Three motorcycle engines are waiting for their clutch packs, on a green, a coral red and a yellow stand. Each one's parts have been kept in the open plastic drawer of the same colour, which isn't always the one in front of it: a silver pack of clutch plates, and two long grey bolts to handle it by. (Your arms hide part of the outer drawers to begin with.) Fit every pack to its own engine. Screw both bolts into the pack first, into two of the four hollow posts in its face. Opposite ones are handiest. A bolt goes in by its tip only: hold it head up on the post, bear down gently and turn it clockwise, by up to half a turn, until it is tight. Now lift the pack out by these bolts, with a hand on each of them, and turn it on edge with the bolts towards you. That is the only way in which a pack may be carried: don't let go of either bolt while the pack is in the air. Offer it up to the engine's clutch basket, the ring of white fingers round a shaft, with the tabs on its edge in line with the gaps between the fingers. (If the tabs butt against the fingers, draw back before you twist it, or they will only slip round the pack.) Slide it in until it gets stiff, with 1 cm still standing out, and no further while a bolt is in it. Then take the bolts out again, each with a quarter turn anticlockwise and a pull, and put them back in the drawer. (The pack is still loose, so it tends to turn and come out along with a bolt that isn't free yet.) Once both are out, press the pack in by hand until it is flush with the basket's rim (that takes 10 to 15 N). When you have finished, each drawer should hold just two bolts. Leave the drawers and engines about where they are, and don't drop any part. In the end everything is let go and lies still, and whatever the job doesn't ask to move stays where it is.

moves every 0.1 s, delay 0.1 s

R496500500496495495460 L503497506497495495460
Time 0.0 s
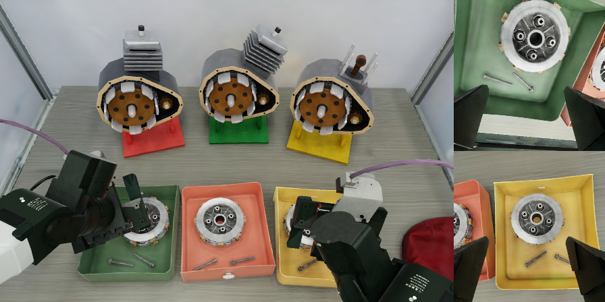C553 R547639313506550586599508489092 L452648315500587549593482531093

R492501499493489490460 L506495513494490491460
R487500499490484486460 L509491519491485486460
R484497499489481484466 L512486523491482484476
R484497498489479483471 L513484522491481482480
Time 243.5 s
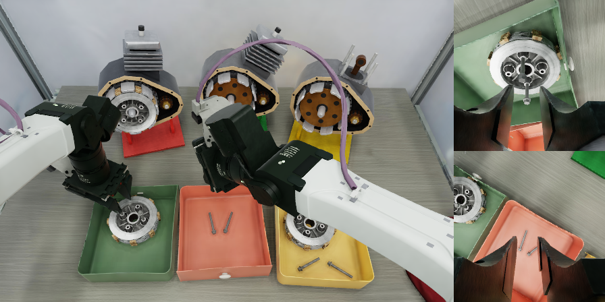C553 R495631336457565562584504554023 L443653332486599502535503594031

hold
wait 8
L498504499
L496507499
L495509499500499500500
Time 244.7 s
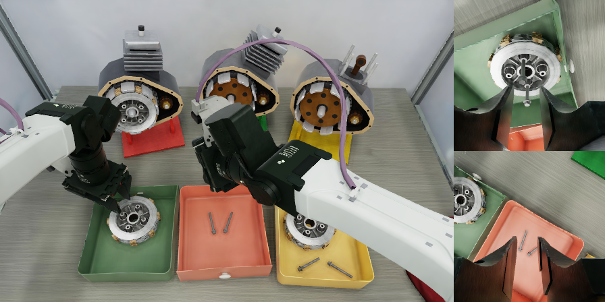C553 R495631336457565562584504554023 L443654332485599502535503594031

L495508499
L495508501
L495508501
L493510501
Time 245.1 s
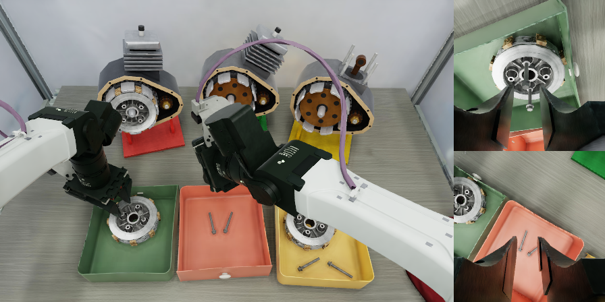C553 R495631336457565562584504554023 L443656331485599501535504594031

L493508501
L493506502
L495503502
L495502502
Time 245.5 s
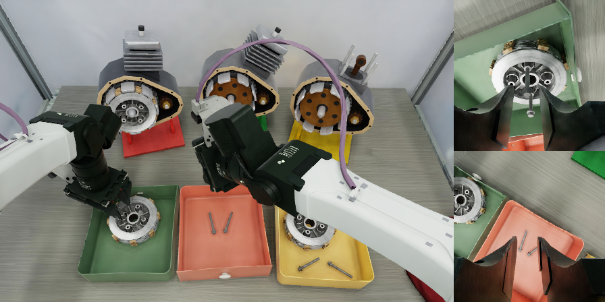C553 R495631336457565562584504554023 L442658331485599502534504594031

L495502501
L495502500
L496502500
L498501500
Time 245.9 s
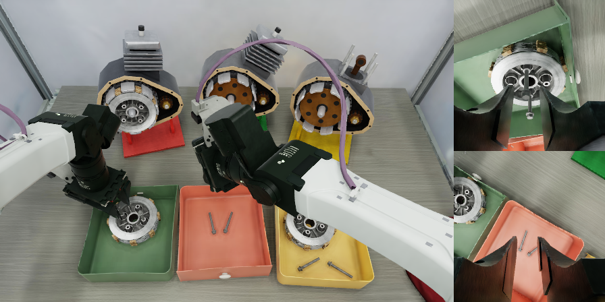C553 R495631336457565562584504554023 L441659331485599502534504594031

hold
hold
L500500500500500500468
L500500500500500500468
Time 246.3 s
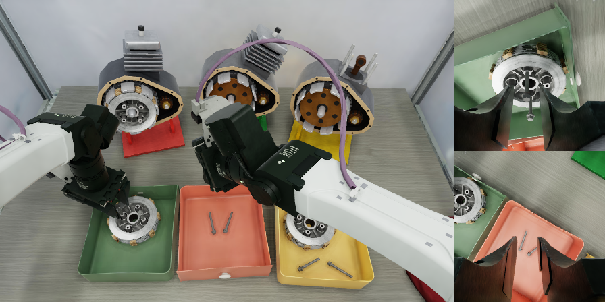C553 R495631336457565562584504554023 L441659331485599502534503594021

L500500500500500500480
L500500500500500500492
L500500500500500500492
L500500500500500500492
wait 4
L500501500
L500503500
L501505500500507500492
L501507500500514500492
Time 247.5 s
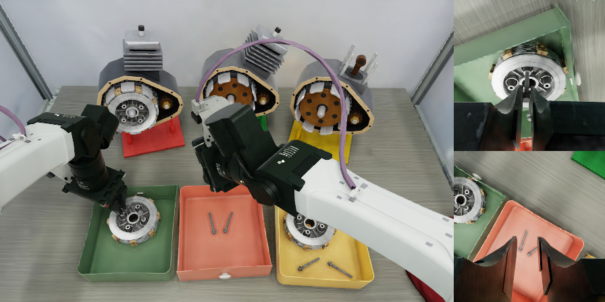C553 R495631336457565562584504554023 L441659331485599502535503594009

L502506500500521500492
L502506500500524500492
L502506500500526500492
L502507500500527501492
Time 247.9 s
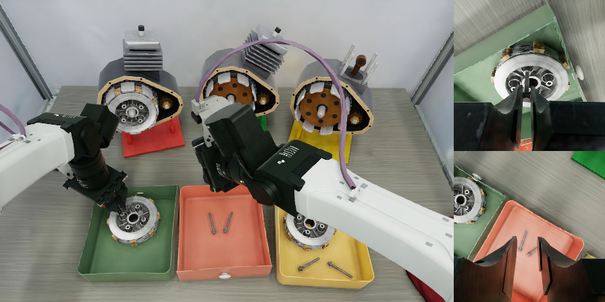C553 R495631336457565562584504554023 L441659332486599505552503585009

L503507500500527501492
L503506499500527501492
L502506499500527501492
L501505499500527501492
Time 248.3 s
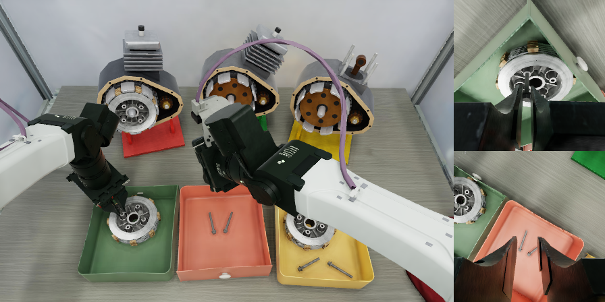C553 R495631336457565562584504554023 L442659332488599509571502571009

L501504499500527502492
L501504499500527502492
L501503499500521502492
L501503498500514502492
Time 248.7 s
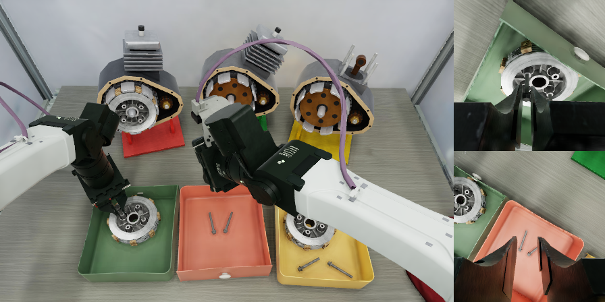C553 R495631336457565562584504554023 L442660332491599511584501555009

L500502498500508502492
L500502498499505502492
L500502498499503501492
L500502498
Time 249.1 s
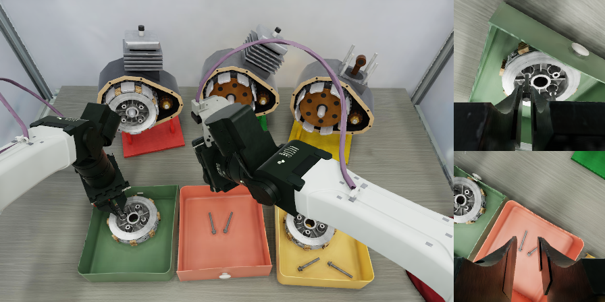C553 R495631336457565562584504554023 L442660332492599512588501548009

L500502498
L500502498
L500502498
L500502498
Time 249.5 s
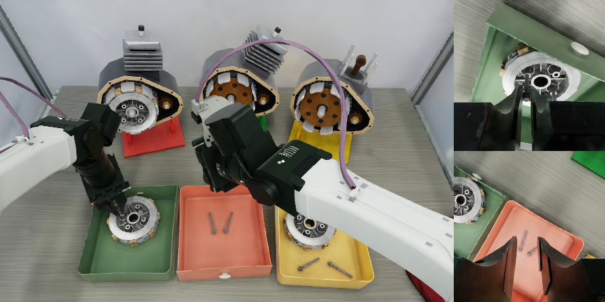C553 R495631336457565562584504554023 L442660332492599513589502547009

L500502498
L500502498
L500502498
L500502498
L500502498
L500502499499507501492
L500502499499515501492
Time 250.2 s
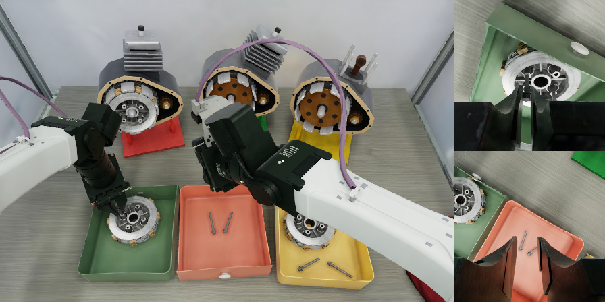C553 R495631336457565562584504554023 L442660332491599513589502546009

L500503499499522501492
L501503499499526500492
L501503499499528500492
L501503498499529500492
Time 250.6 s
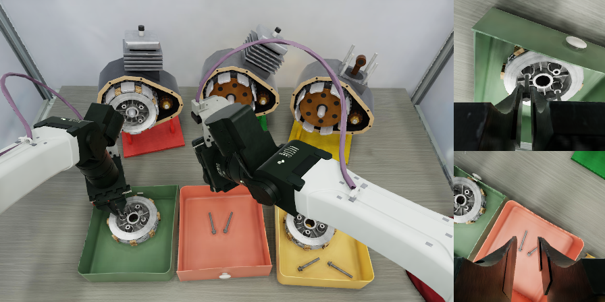C553 R495631336457565562584504554023 L443660332492599514595503531009

L500503498499530500492
L500503498499531500492
L500503498499531499492
L500503498499531499492
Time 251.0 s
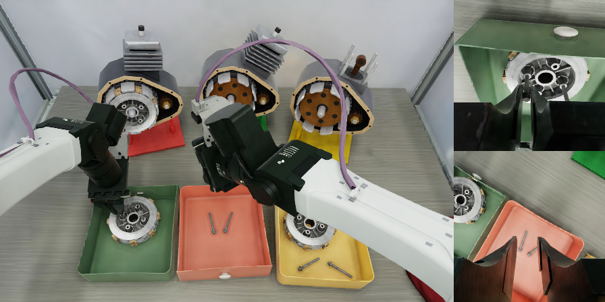C553 R495631336457565562584504554023 L443660332496599517600504502009

L500503498499531499492
L500503497499531500492
L500503497499531500492
L500503497499531500492
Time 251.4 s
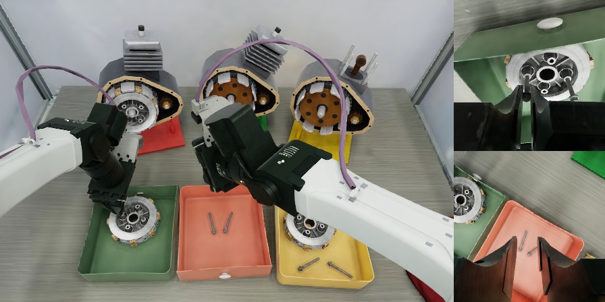C553 R495631336457565562584504554023 L444660332500599517598504479009

L500503497498531500492
L499503497498531500492
L499503497498531500492
L499503497498531499492
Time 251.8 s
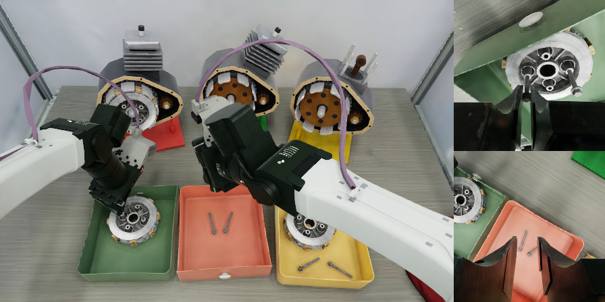C553 R495631336457565562584504554023 L444660332504599517587505451008

L499503497498531499492
L499503497498531499492
L500503496498531499492
L500503496498532500492
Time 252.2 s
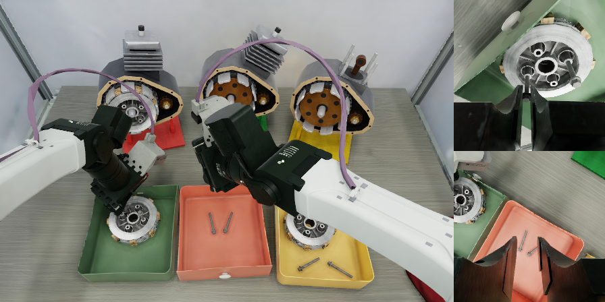C553 R495631336457565562584504554023 L444660331508599515573505432008

L499503497498524500492
L499503497498517499492
L499503497498510499492
L499503497498507499492
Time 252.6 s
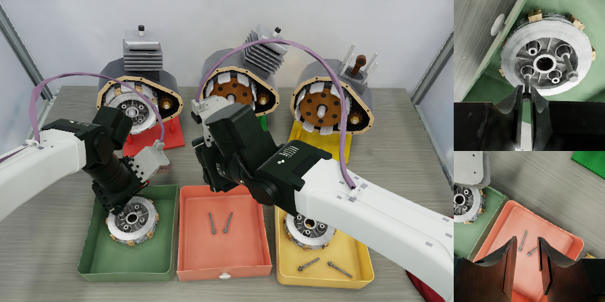C553 R495631336457565562584504554023 L444660331510599514559505419008

L500501497498505498515
L500499497498504498515
L500499497498503498514
L503495501500502497500
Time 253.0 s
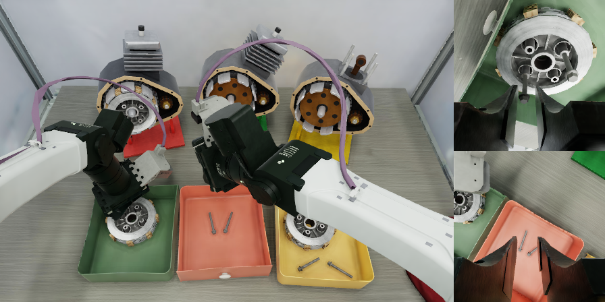C553 R495631336457565562584504554023 L443662329508599509555504417022

L502486505502500496500
L501480505503500496500
L500471505503500495500
L501462506504500495500
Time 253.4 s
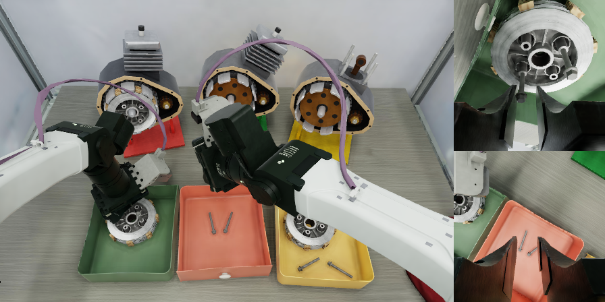C553 R495631336457565562584504554023 L442662328507600507554502416022

L502463509505500495500
L503468510506499494500
L503474508506499494500
L503477509507499494500
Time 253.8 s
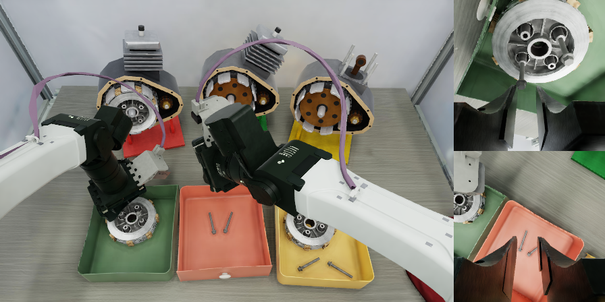C553 R495631336457565562584504554023 L442659328506600506554502416022

L504477511507499494500
L504477512508499494500
L505479511507500494500
L505486507505500495500
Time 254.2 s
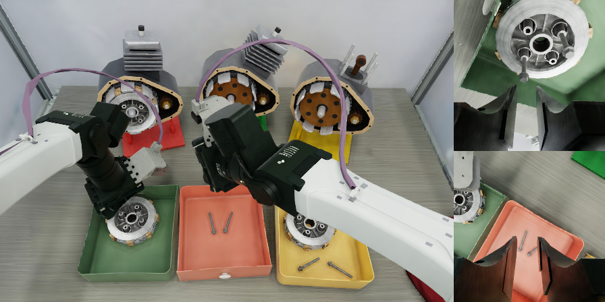C553 R495631336457565562584504554023 L441654329508599510555504417022

L505495503502501496500
L504502500
L502503499
L501503499
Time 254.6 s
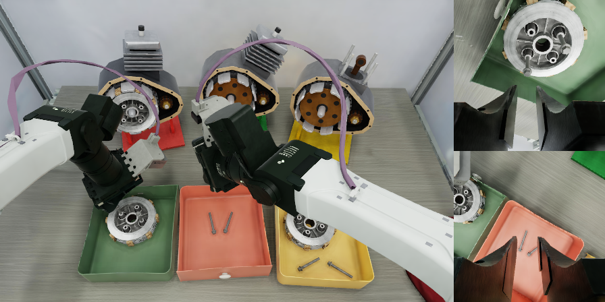C553 R495631336457565562584504554023 L443652330511599512555504416022

L500503499
L499503500
L499503500
L499503500
L499503500
L499503500
L499503500
L499503500
L500503500
L500500500499492501509
L500496500499484501509
R488506494503497502509 L500493500499479501507
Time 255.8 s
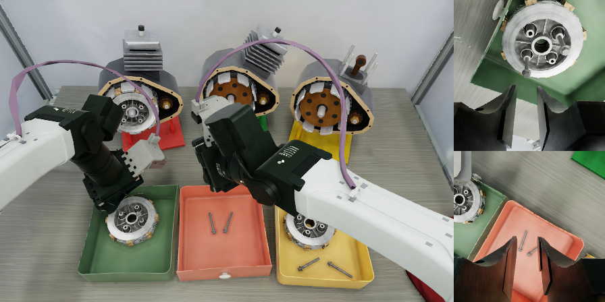C553 R495631336457565562584504554023 L443653330511599511557503418031

R475513488505494504509 L500490502500477501500
R465519483508491506507 L500488502500477501500
R458523479509489507500 L500488502500477502500
R455521482511489508500 L499489501499477502500
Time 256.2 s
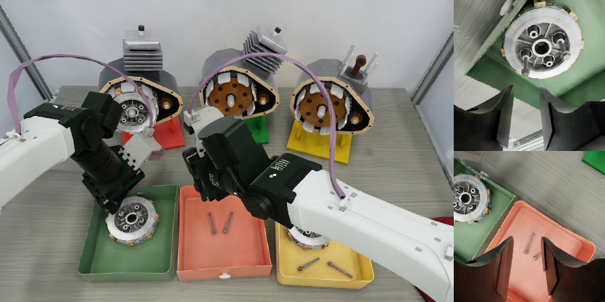C553 R488636331451562561580504560032 L443651330510599513572502430031

R458517487512490509500 L499489501499478502500
R458517489512490509500 L499489500499478502500
R458516488512490509500 L499489500500477502500
R459515488512490509500 L499489500500478502500
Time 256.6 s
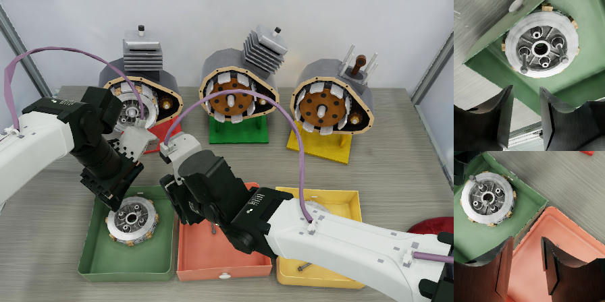C553 R477643327441553561573504568032 L444649330507599513583501444031

R460515487512490509500 L498491501500479502500
R464514488511491508500 L498493501500481502500
R468511490511492508500 L498495502500483502500
R473508492509493507500 L498496501500485502500
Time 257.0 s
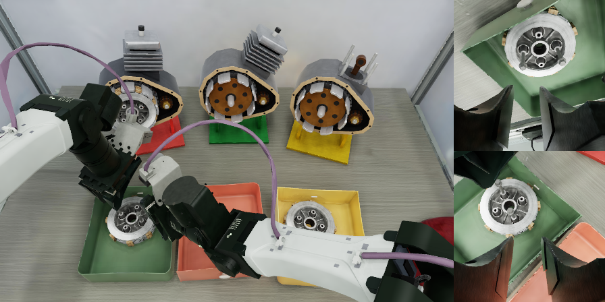C553 R466650323433545559567503574032 L444648330505599513591501458031

R479507496507495505500 L498501502501488502500
R483507499506496504500 L498504503501491502500
R486507501505497503500 L498507504501494502500
R487505501504497503500 L498510504501495502500
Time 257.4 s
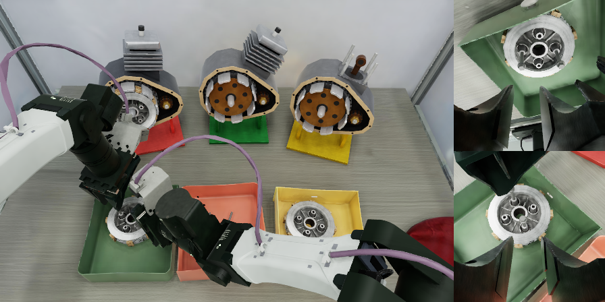C553 R462653323430541559565502576032 L444649330504599513594501465031

R487502500504497503500 L497511503501496503500
R486499500503497503500 L497511502501496503500
R485497500504497503500 L497510503501497502500
R485496500503497503500 L498509503502497502500
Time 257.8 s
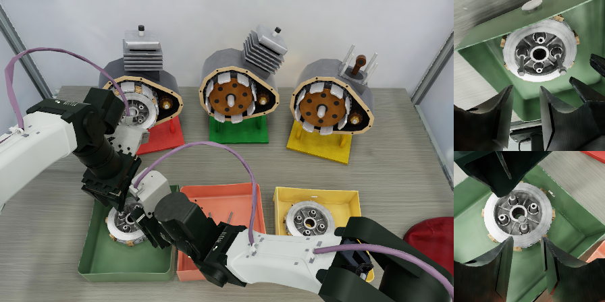C553 R460657324430541559565501576032 L444651331504599513594501466031

R488495499503497503500 L498507503501497502500
R490495498503497503500 L498505502501497502500
R492494497503498503500 L498502503501497502500
R492494497503498503500 L498502502502497502500
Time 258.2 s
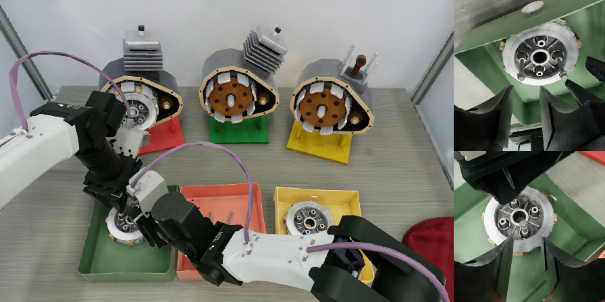C553 R459657324430540559564501577032 L444653331504599512594501466031

R492495497502498502500 L498501502502497502500
R493496497502498502500 L497501502501497502500
R494497497502498501500 L498500501
R496497498 L499499501
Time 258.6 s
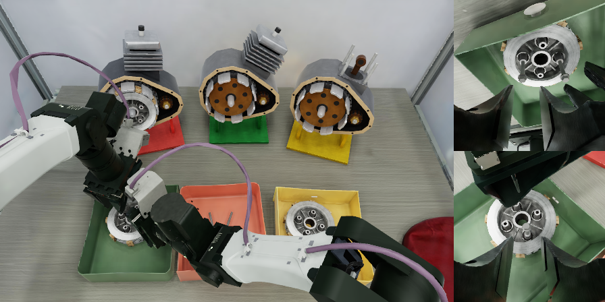C553 R458656324428538558564501577032 L444654331502599513595502468031

R497497499
R499498501
hold
hold
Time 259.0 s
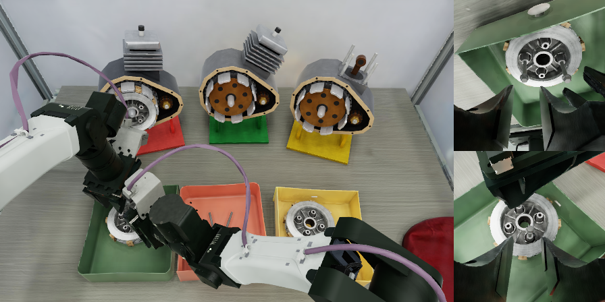C553 R457656324428537558563500578032 L444654331501599513595503469031

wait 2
R499503504 L499504501
R497505508 L498508502
R498505507 L499508501
R498506507 L499511500500501500500
R498505505 L498512500
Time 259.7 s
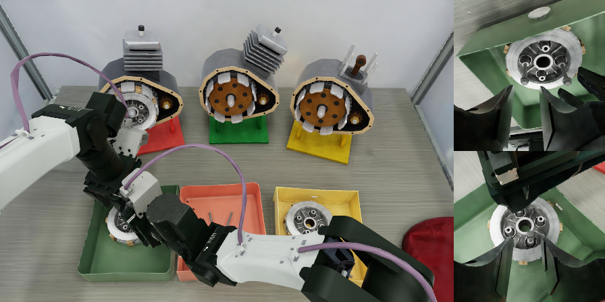C553 R456657324428537558563500578032 L444654332502599514595503470031

R497503507 L498513500
R497504507 L498513501
R497504508 L497513501500502500500
R497505508500501500500 L497513501
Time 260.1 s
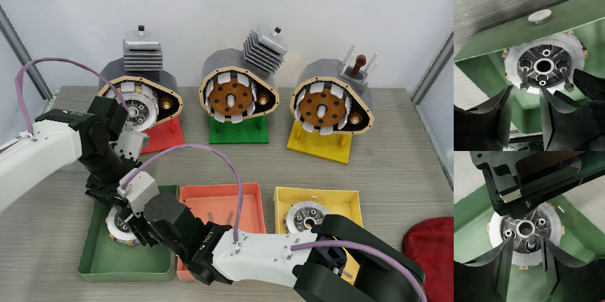C553 R454658326428537558562500578032 L444657332502599515595503470031

R499503507 L497511500
R502502506 L497508500
R503501505 L497505500
R503499505 L497504499
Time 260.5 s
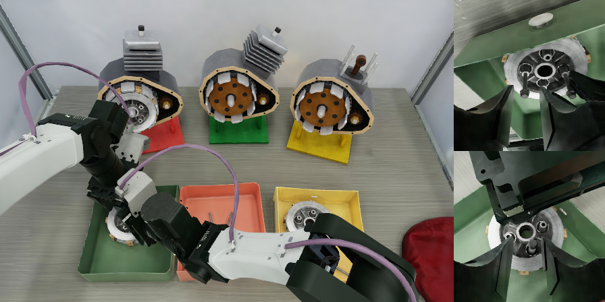C553 R453659326428537558562500578032 L444659332502599515595503469031

R503499505 L497504499
R503499505 L498504499
R503499505 L498504499
R502499503 L499503499
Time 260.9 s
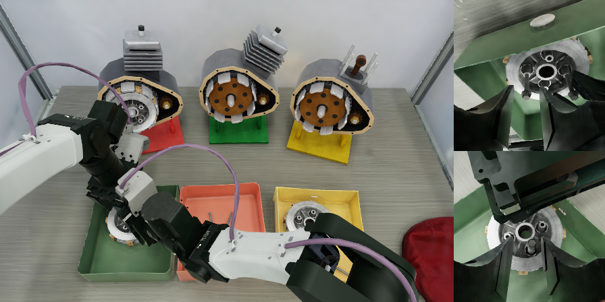C553 R453659327428537558563500578032 L443660332502599515595503469031

R501500502 L500502499
hold
hold
R500500499500500500468 L501499500500500499469
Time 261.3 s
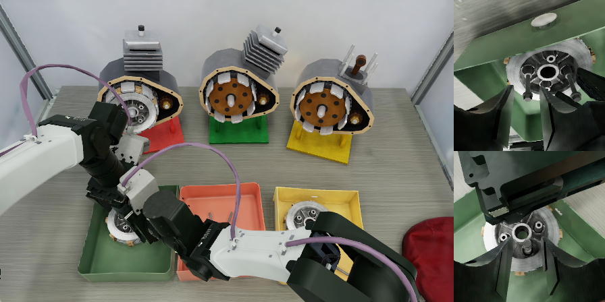C553 R453659327428537559563500577032 L443660332501599515595503468031

R500500499500500500468 L501499499499500499469
R500500499500500500480 L501499500500500500479
R500500499500500500492 L500499500500500500491
R500500499500500500492 L500499500500500500491
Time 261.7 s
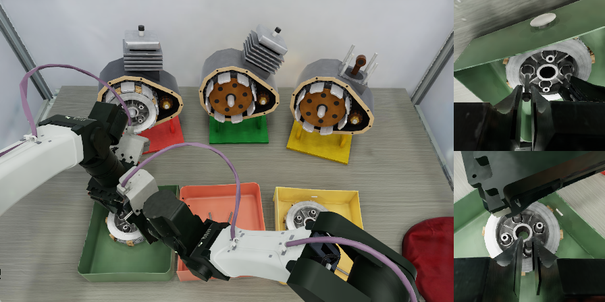C553 R453659327428537558563499578009 L443660332502599514595503468009

R500500499499500500492 L500499500500500500491
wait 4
R500495493 L501494495
R499489487 L502488490
R499475485 L503474488
R501461485 L503460485
R504442488 L503441488
R507425497 L505423495503500500491
R511418505508500500492 L509415502512498498491
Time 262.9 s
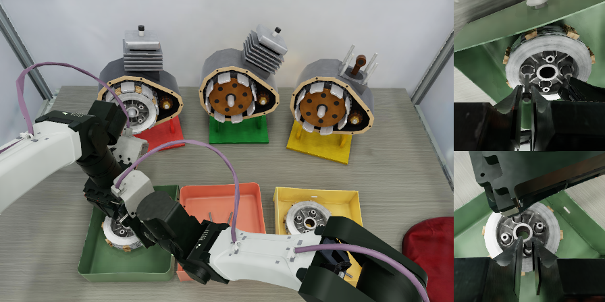C553 R453651324428540557562501578009 L443653329501600508595501468009

R514420505514497499492 L512416503518496496491
R516432503520494497492 L515428501523493495491
R519440505523493495492 L517437501524492494491
R521449507525492494492 L521447504526491494491
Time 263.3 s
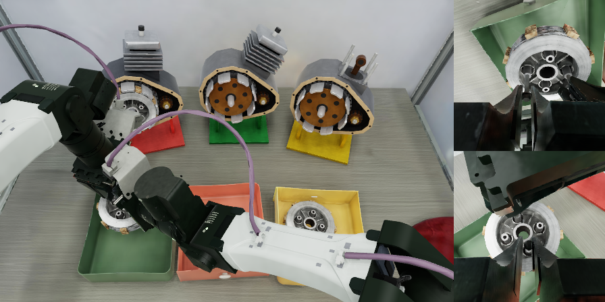C553 R455636325427535559560492580009 L445637330504598520596503471009

R524455509527492494492 L524453507527491492491
R528462512527491494492 L528460511528491491491
R529466515528491494492 L530464514529491491491
R530468518530491495492 L531466517530491491491
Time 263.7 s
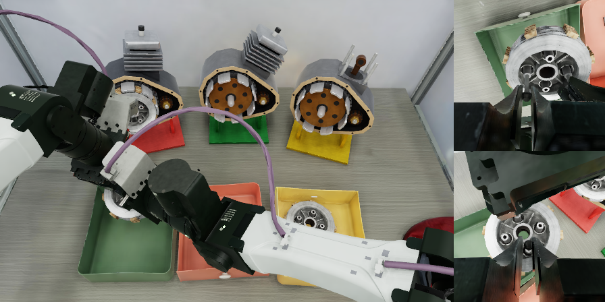C553 R462627326423529557550471582009 L451628330506591541598503480009

R531469520531492495492 L532467519531491491491
R533469521532492496492 L534467520532491490491
R533468523533492496492 L535467522533491489491
R535467525534493497492 L537466524534490488491
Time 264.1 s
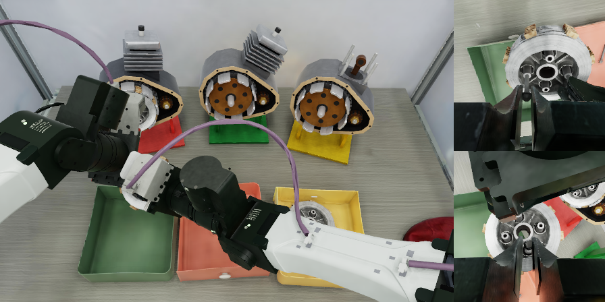C553 R470627329419525554538453579009 L459628332505582558599502488009

R537465527534493498492 L538465526535490488491
R538464529535494499492 L540465528536491487491
R539463530536494500492 L541464529537491487491
R540462531537494501492 L542463530537491486491
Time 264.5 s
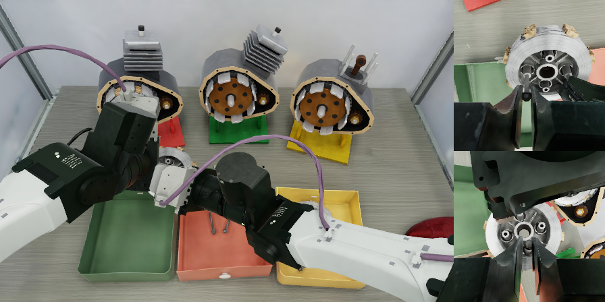C553 R478629333416522550527438574009 L467630336504570572600501494009

R541460531538494501492 L543461530537490485491
R543461533539494501492 L546463533537490485491
R545464535539495501492 L548466535537490484491
R544466535540495500492 L547469536537489483491
